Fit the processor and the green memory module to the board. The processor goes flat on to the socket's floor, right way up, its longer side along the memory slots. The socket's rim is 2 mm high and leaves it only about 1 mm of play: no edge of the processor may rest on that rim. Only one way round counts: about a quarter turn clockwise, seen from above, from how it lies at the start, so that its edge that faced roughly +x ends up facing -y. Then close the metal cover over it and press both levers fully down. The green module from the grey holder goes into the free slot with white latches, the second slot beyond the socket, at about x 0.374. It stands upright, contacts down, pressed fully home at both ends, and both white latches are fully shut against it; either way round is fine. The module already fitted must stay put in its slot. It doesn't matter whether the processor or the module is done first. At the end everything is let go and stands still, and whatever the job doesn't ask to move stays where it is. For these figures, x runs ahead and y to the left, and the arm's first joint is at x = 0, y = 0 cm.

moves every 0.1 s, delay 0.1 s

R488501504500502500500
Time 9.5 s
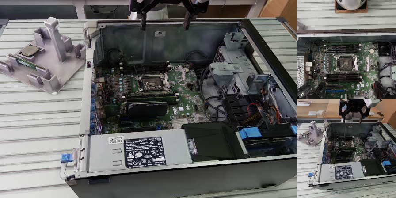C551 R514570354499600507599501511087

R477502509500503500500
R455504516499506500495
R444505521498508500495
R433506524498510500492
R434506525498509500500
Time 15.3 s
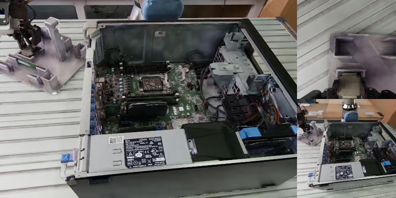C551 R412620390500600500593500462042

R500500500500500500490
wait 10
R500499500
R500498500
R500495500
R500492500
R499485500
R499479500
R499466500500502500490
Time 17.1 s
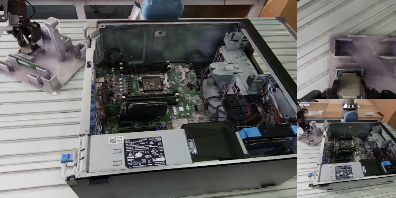C551 R412616390500600500593500462042

R499457500500503500490
R499440500500505500490
R499431499499506500490
R507426496499507501490
R516429494499508501490
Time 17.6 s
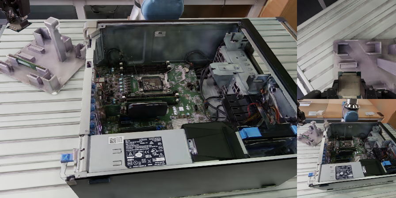C551 R412593390501600499590499456042

R537445488499512501490
R550458483498517500490
R565480478498518500490
R568490477498517500490
R572500477498516500490
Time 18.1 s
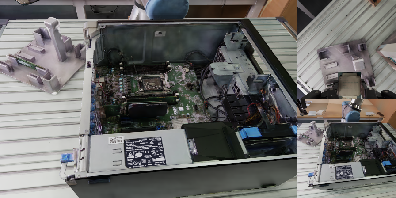C551 R432573384499600497578499438042

R571500477498516500490
R571500477498516500490
R571500476499515500490
R571500476498515500490
R571501477499515500490
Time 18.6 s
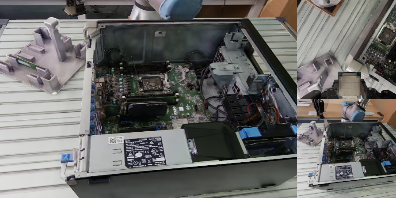C551 R464573374498600495561497421042

R571500477498516500490
R572500477499516500490
R570505478498517500490
R567510479498517501490
R554526483498516500490
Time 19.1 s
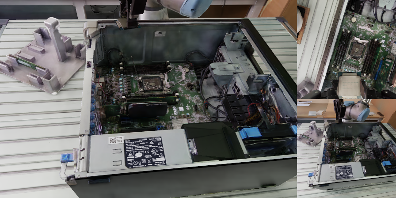C551 R496573364496600493539495408042

R543536486499514500490
R523555492500512500490
R512564496500511500490
R502563500499509500490
R501553500499508500490
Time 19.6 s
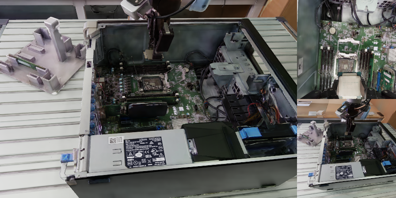C551 R510594360494600492519493402042

R500541500500504500490
R500537500
R500528500
R500524500
R500513500
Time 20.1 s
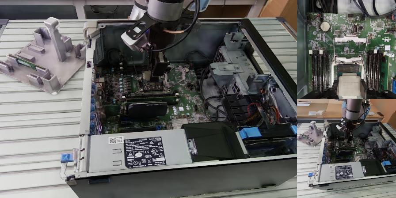C551 R511611360494599492515493401042

R500507501
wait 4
R501502499
R502504499
R502505499499500500490
R501503500
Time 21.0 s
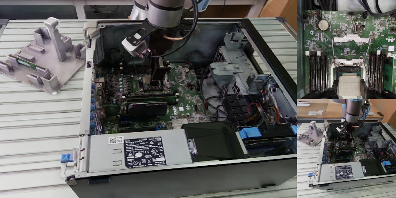C551 R511614360494599492515493401042

R501503500
R500503500
R500504500
R500503500
R501503500
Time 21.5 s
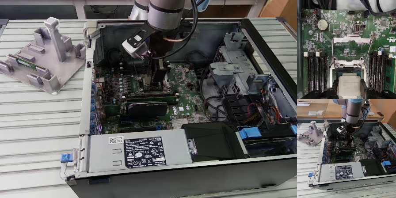C551 R511616360494599491515492401042

R501503500
R501503500
R501502501
R502501502
R502500502
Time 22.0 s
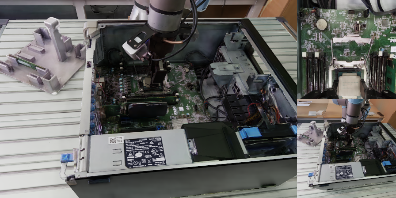C551 R511617360494599491515492401042

R502500503
R502500503
R502500502
R501501501503500498490
R501502501505500496490
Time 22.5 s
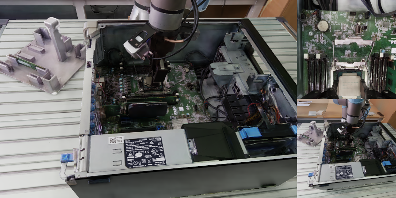C551 R512616360494599491514492401042

R501503500506500495490
R500503500505500496490
R500502500503500498490
hold
hold
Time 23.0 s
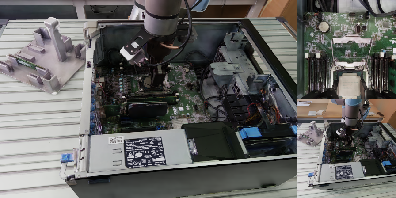C551 R512617360499600498514498401042

hold
R501500501500500500514
hold
hold
R500500500500500500495
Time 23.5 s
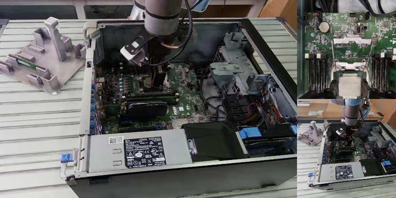C551 R512618361499600498514499401053

R500498497499500499490
R500497498499500499490
R500494499
R500492499
R499484499
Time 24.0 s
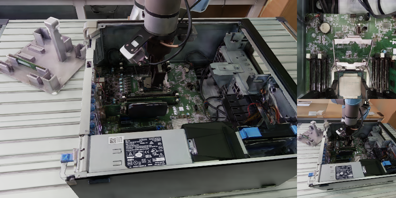C551 R512616361499600498514498401045

R498478500501500499500
R502476500501494499500
R505480500501489499500
R509487500500478500500
R510490500500473500500
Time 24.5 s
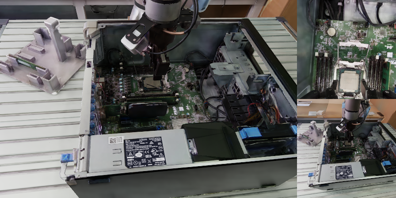C551 R513608361501600499523499403045

R514492501500463500500
R517491501500460501500
R519490502499455501495
R520490502499454501495
R519491502499454500494
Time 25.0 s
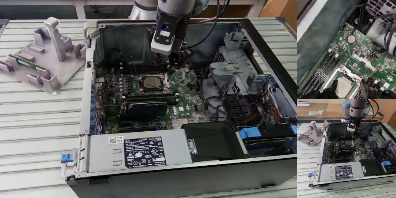C551 R520604362500600499573499432042

R519493501500456500500
R517496501500462500500
R516498501500466500500
R514501501500471500500
R514502501500472500500
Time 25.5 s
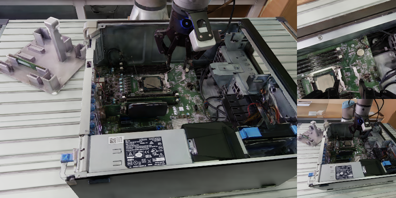C551 R528602363501600500599499488038

R511503500500479500500
R508502500499484501500
R503501499499493501500
R502500500500496500500
hold
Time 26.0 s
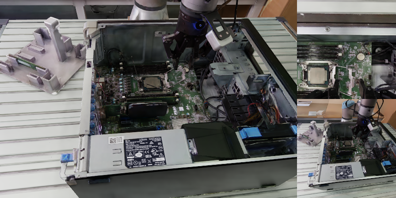C551 R531603363500600499599500514038

hold
hold
hold
R500511499
R500521499
R499526500
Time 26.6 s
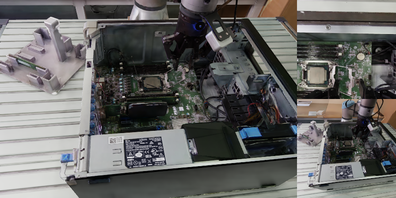C551 R532605363501600499599499515038

R498520501
R493505500
R489493500
R486483499500500500493
R487482499499500500493
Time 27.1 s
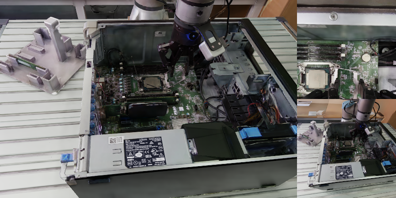C551 R529609362501600500599499515038

R485484498500500500484
R483486498500500500490
R481491497500500500486
R479494498500500500495
R479500498500500500495
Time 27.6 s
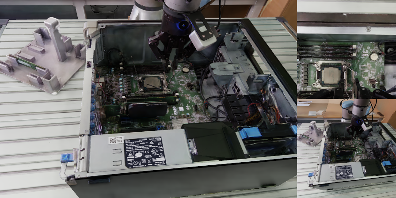C551 R522603361501600499599499515019

R480503498
R482508498500500501504
R482510498500500500505
R484513499500500500508
R485514499
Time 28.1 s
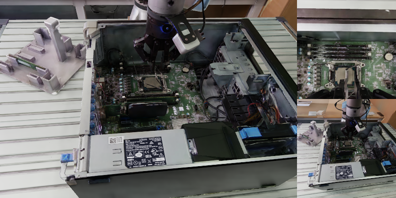C551 R513605360501600499599500515021

R488517500
R488517499
R489516500
R490514500
R490507500500501500500
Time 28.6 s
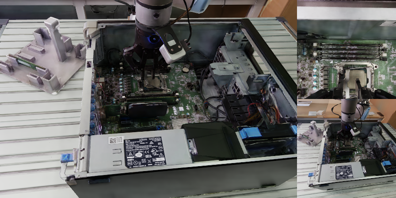C551 R507612359501600499599499514025

R490501500500503500500
R487487499500511500500
R483477498500519500500
R486479498500527500500
R491489499500530500500
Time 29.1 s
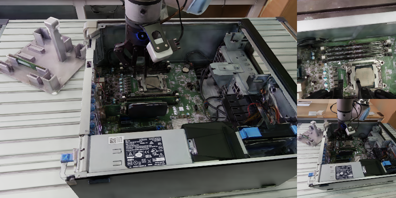C551 R501608358501600499600499499025

R494496499501533499500
R493496499500534499500
R492496499500536499500
R493497499500538500500
R491497499501542500500
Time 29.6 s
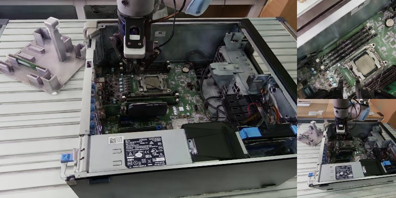C551 R498605358501600499586499449025

R490497498501545500500
R490497499500543500500
R492498499500539500500
R494498499500530500500
R495499499500524499500
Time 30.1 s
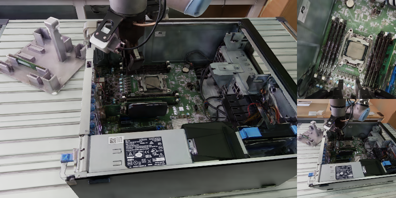C551 R494604357500600499538499407025

R496499500500517499500
R497500500500515500500
R497501500500508500523
R496501499500503500523
R496503499500500500540
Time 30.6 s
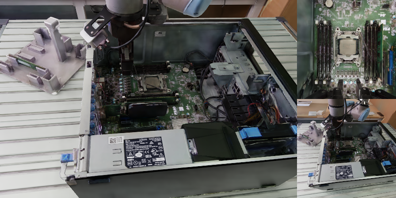C551 R492604357500600499514499401032

R496503499500500500531
R497503500500500500521
R499502501500500500508
hold
hold
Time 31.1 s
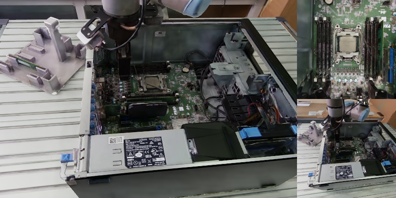C551 R491605356500600499514499401070

hold
hold
R509500502
R516500502
R523499503
R523500503
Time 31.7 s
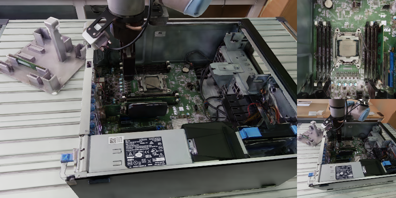C551 R494605357500600499514499401070

R524500504
R524501504
R523502503
R523505503
R520510502
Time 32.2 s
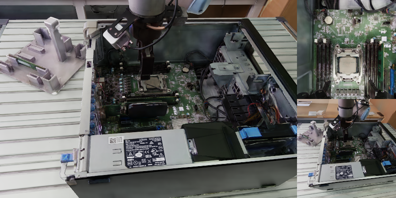C551 R505605359500600499514499401070

R517515503
R511520502
R508522502
R504522501501500500494
R502520501501500500494
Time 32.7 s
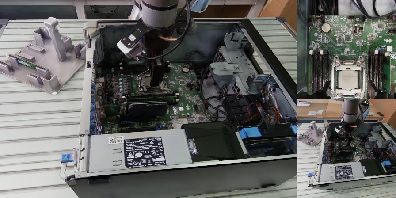C551 R511613360500600499514499401069

R500516501500500500495
R500511501
R500506500
R500504500
R500503500
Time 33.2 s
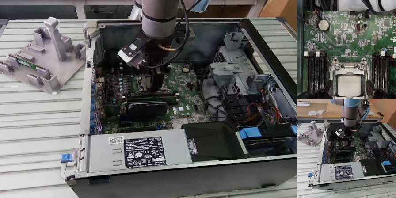C551 R511618360500600499514499401064

R500503500
hold
hold
hold
hold
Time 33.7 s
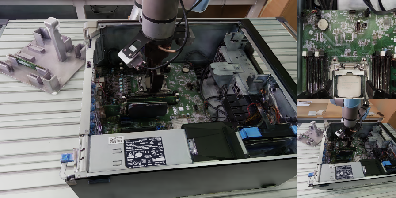C551 R511619360500600499514499401064

R500499501
R500498501
R500496501501500499506
R500495500500500500506
R500492499500500500505
R500491499
R500486499
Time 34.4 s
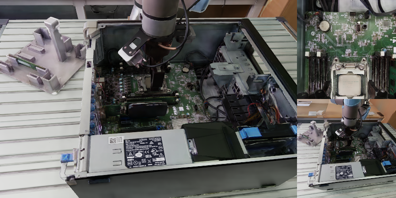C551 R511617360500600499515499401070

R500482499
R500469498
R500461499
R499443498
R499433499
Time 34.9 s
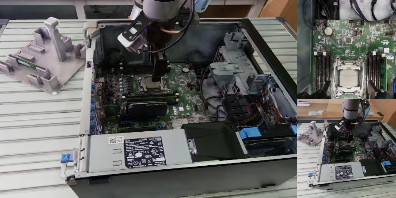C551 R511605360500600500515500401070

R490427500
R482431503
R460448506500505500492
R445463508500511500492
R431485511500514500486
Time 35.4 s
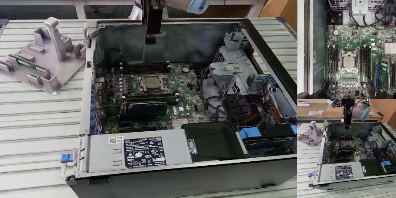C551 R502577361500600500511500401065

R428494512500513500493
R426501512500511500488
R425501512500512500493
R425501511500512500488
R425501512500512500493
